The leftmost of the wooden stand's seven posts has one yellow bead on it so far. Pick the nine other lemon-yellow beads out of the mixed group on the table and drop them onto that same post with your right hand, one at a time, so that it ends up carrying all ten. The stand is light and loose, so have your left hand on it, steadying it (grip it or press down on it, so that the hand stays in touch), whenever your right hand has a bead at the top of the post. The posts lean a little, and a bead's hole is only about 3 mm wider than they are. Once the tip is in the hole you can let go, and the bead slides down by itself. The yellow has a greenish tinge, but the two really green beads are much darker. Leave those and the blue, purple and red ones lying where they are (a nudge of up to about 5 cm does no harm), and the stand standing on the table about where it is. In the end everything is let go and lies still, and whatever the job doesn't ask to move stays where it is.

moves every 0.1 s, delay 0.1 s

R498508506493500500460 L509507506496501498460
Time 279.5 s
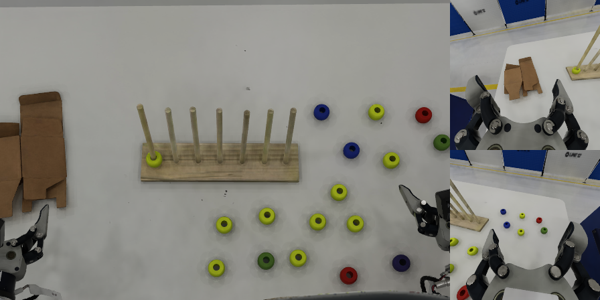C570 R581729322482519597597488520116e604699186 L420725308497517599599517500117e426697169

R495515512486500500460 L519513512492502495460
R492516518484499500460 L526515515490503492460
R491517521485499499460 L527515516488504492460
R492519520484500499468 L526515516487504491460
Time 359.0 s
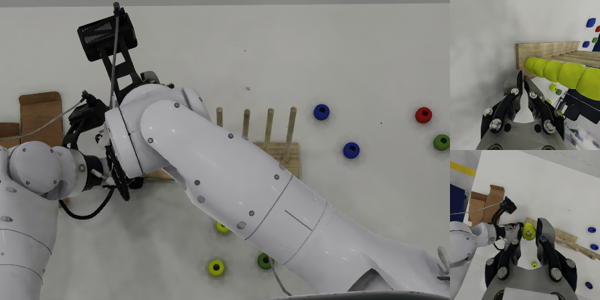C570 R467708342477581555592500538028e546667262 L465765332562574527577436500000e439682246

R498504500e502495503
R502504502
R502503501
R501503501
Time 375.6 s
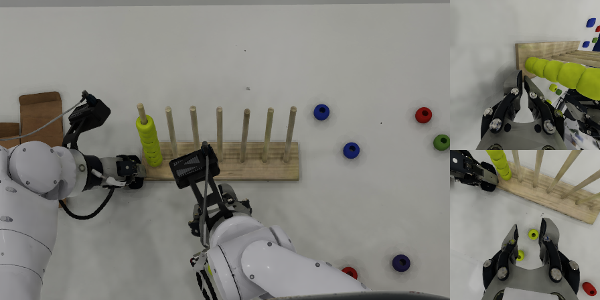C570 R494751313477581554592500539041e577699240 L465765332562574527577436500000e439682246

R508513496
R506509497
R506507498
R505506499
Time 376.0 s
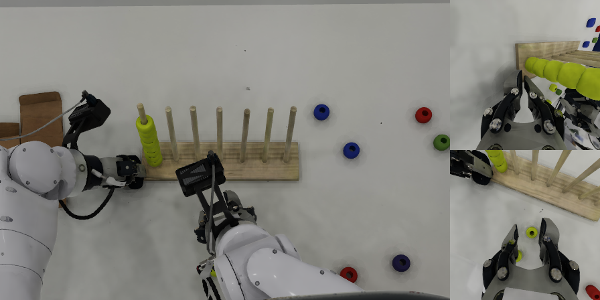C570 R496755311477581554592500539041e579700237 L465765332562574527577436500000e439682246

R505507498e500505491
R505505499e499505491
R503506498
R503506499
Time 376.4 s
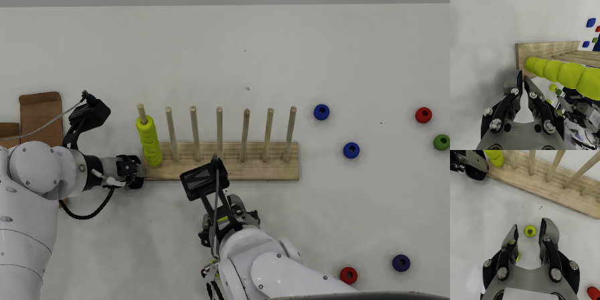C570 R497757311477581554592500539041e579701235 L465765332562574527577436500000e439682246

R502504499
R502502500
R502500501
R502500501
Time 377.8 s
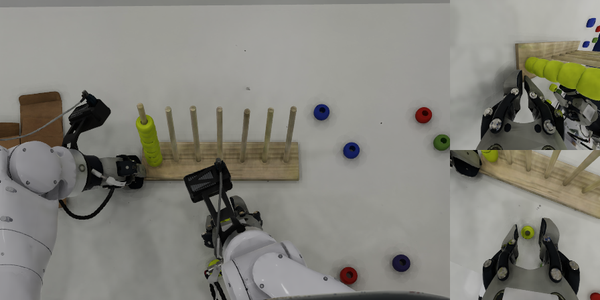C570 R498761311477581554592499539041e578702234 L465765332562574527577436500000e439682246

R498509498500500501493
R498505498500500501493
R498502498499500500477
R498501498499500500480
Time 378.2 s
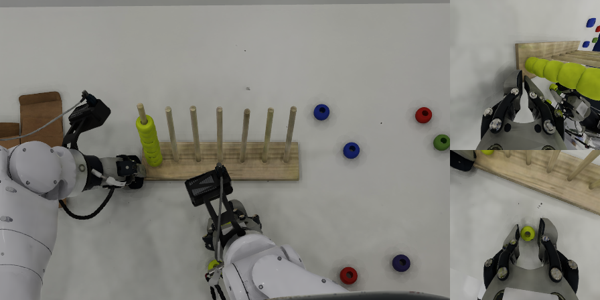C570 R498765311477581554592500539032e578703233 L465765332562574527577436500000e439682246

R498500499500500501487
R498500500500500501489
R498500499500500500489
R499500499500500500489
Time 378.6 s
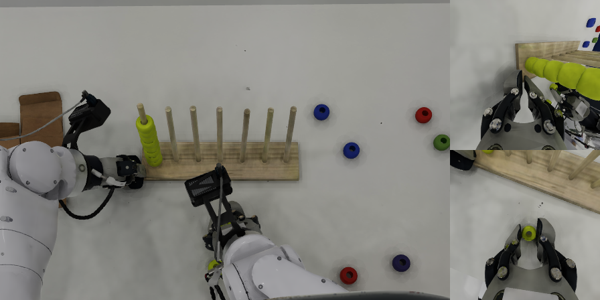C570 R498765311477581554592500539028e578703233 L465765332562574527577436500000e439682246

R498489502
R496479504
R488465512
R481459515
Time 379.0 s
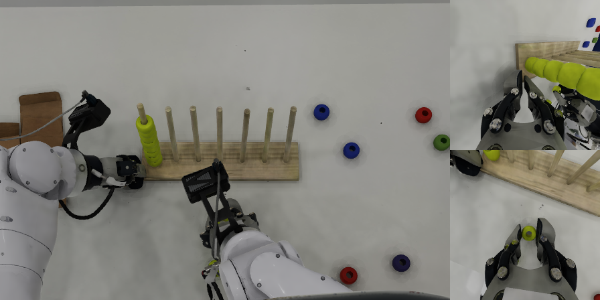C570 R497760311477581553592500539028e577702235 L465765332562574527577436500000e439682246

R471454517
R467455516
R466457516
R467457516e466484517
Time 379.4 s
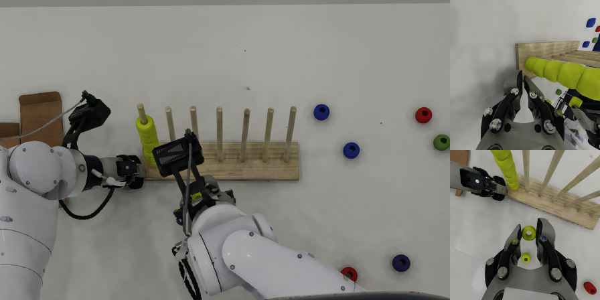C570 R484741317477581553592500539028e567696244 L465765332562574527577436500000e439682246

R467457517e465482516
R467457517
R472456521
R476455524
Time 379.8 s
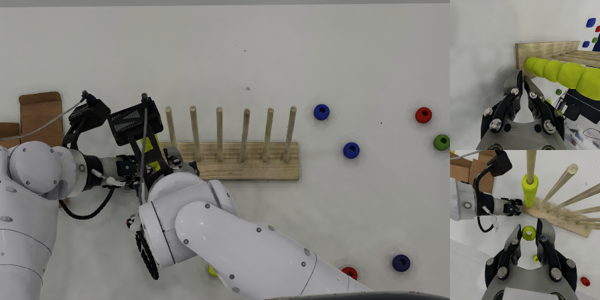C570 R473727322477581554592500539028e556689250 L465765332562574527577436500000e439682246

R488458529
R498462533
R503473530
R500480523
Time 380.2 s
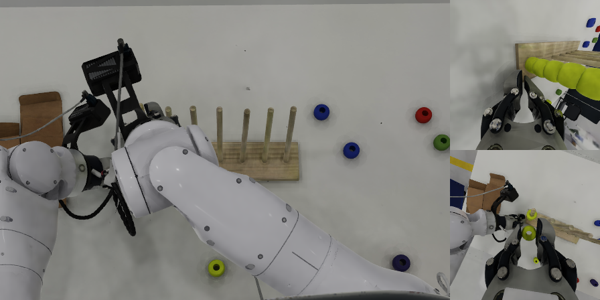C570 R469712333477581554592500539028e548678257 L465765332562574527577436500000e439682246

R499490511e499485510
R499496504e502492506
R502500503
R502500502
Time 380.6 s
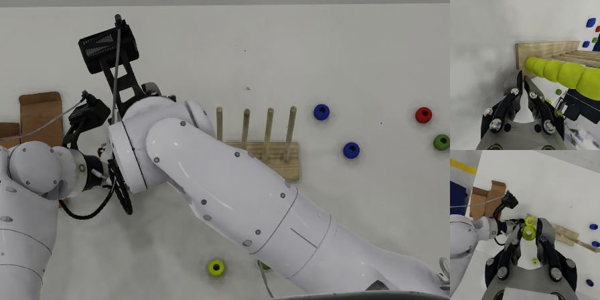C570 R468708337477581554592501539028e547673260 L465765332562574527577436500000e439682246

hold
hold
hold
hold
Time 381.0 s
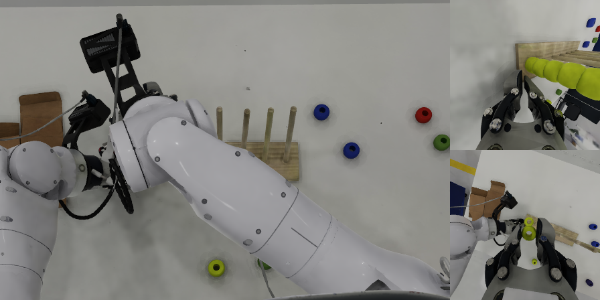C570 R468708338477581554592500539028e547672260 L465765332562574527577436500000e439682246

R498500506
R497500511
R497500507
R497500505
R496501505
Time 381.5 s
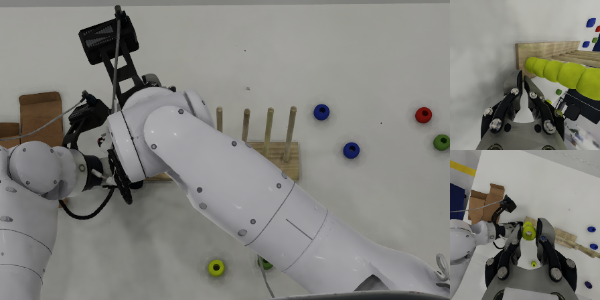C570 R468708341477581555592500539028e545670261 L465765332562574527577436500000e439682246

R497500504e499490505
R498502501e501492505
R502504503
R502505501
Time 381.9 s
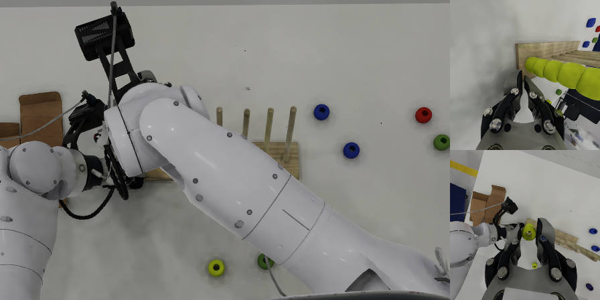C570 R466708342476581554592500539028e545668262 L465765332562574527577436500000e439682246

R500504500
R500503499
R499504498
R499503498
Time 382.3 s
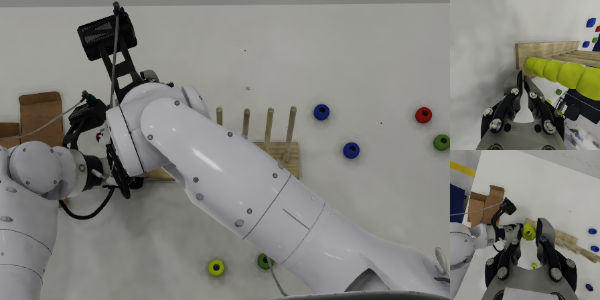C570 R467709343477580555592500539028e545667262 L465765332562574527577436500000e439682246

R499503499e502496503
R499504499e503495504
R502503501
R502504501
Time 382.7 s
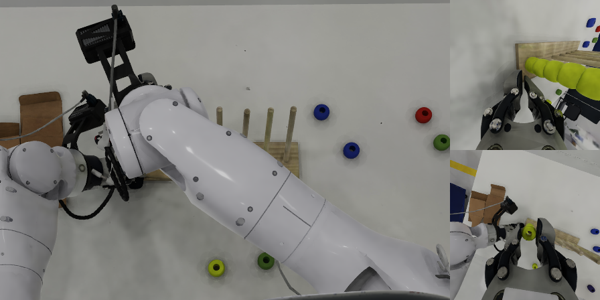C570 R466710342476581554592501539028e545667263 L465765332562574527577436500000e439682246

R500504500
R500504499
R499503498
R499502499
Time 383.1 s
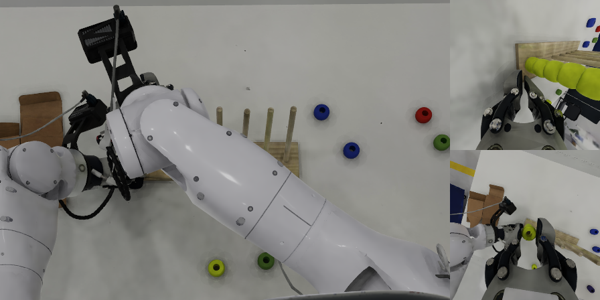C570 R467711343477581555592500539028e546667263 L465765332562574527577436500000e439682246

R499502499
R499501499
hold
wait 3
R500500499500500500514
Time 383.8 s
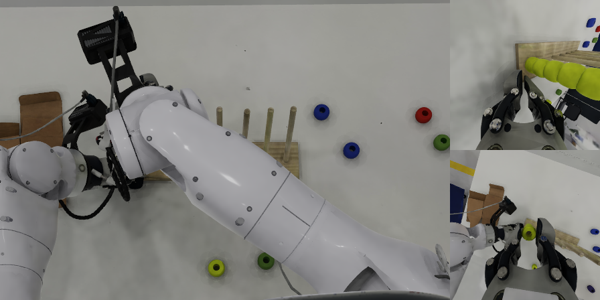C570 R466711342477581554592500539028e545667262 L465765332562574527577436500000e439682246

R500500499500500500506
hold
hold
hold
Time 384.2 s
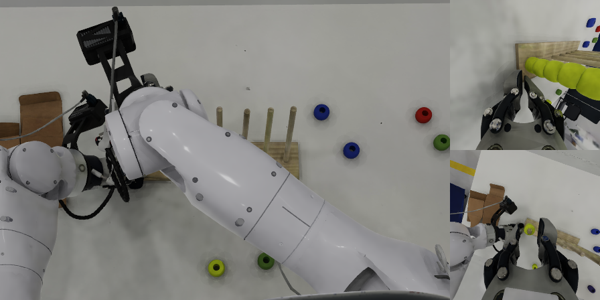C570 R466711342477581554592500539034e545667262 L465765332562574527577436500000e439682246

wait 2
R501498501
R500494501
R501494490
R503495479
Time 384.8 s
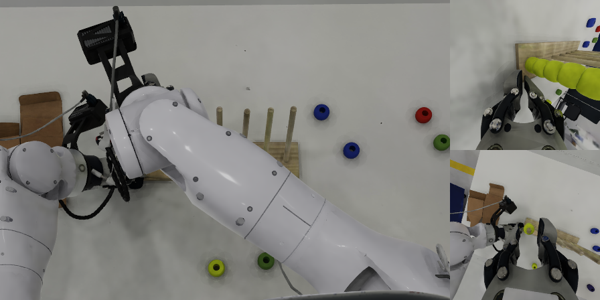C570 R467710341477581554592500539034e546667262 L465765332562574527577436500000e439682246

R504505470500499500508
R505510468500499500508
R506515468500499500506
R507516469
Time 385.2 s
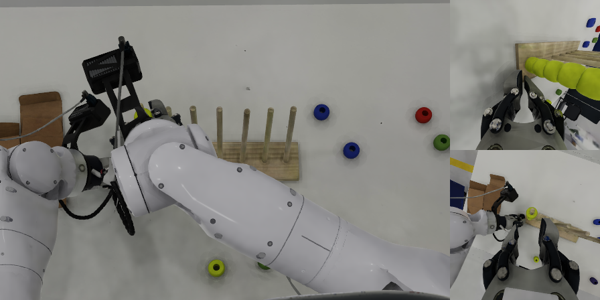C570 R469712330477581554592500539040e554674262 L465765332562574527577436500000e439682246

R509519471
R510521472
R512524475
R512525476
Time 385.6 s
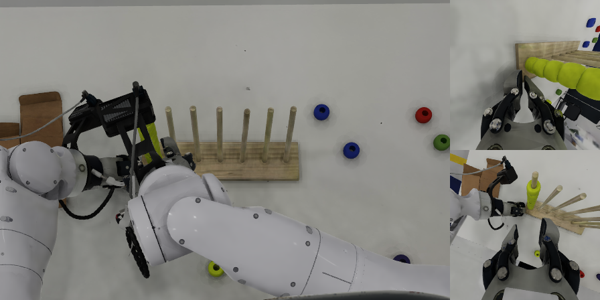C570 R474721318477581554592500539041e562683257 L465765332562574527577436500000e439682246

R513526480e514525478
R514527481500499500500e513526475
R515529481
R516528484
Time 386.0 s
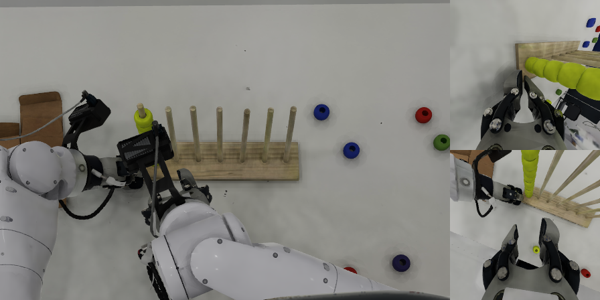C570 R479730311477581554592500540041e568691251 L465765332562574527577436500000e439682246

R516528484
R516529483500499500500e511521470
R515528482e509521466
R515529480
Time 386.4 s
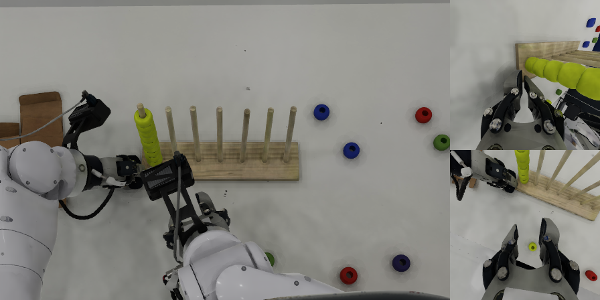C570 R486741305476580555591500541041e574698242 L465765332562574527577436500000e439682246

R514526481
R512522483
R508516486499499500500e504509477
R506512488e501509477
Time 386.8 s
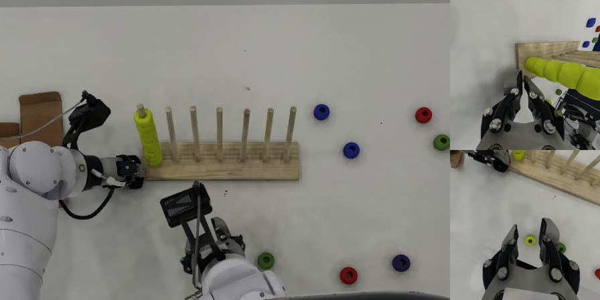C570 R491751299476581554591500541041e579702233 L465765332562574527577436500000e439682246

R505511489
R503509491
R503506495
R502504496
